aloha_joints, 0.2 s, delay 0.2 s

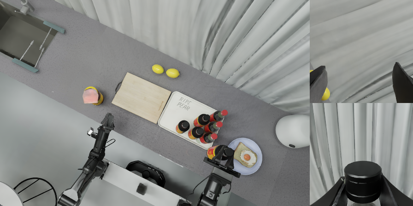R joints 15 81 -127 -20 50 15, 352 -243 520, 100 -1 0, -1 -100 1, 30. L joints -2 45 -24 -21 -31 -48, 290 312 252, 97 12 19, -12 -43 90, 73. Camera 228 19 1418, 19 9 -98, 43 -90 0
[-0.036, 0.777, -0.422, -0.370, -0.544, -0.842, 0.74, 0.268, 1.416, -2.217, -0.357, 0.879, 0.261, 0.30]

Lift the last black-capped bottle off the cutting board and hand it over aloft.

[0.152, 0.865, -0.342, -0.308, -0.597, -1.087, 0.73, 0.278, 1.384, -2.226, -0.375, 0.817, 0.273, 0.00]
